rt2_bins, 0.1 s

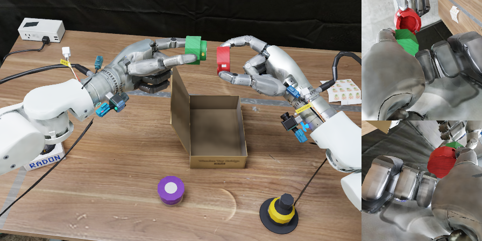R 550 13 346, -1 99 -12, -99 -2 -10, 52, tips -47 -135 234, -45 -200 235, -13 -144 130, 6 -146 130, 25 -150 123. L 550 78 363, 0 -100 4, 90 -2 -44, 48, tips -40 135 237, -40 193 237, -12 143 138, 9 144 134, 28 149 125. Camera 25 52 849, 60 6 -80, 9 -100 0

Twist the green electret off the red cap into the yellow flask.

0 127 116 112 110 125 129 228 128 128 128 128 128 128 128 128 128 128 128 128 128 128 128 128 129 128 128 128 128 255 128 128 128 128 128 128 128 128 128 128 128 128 128 128 128
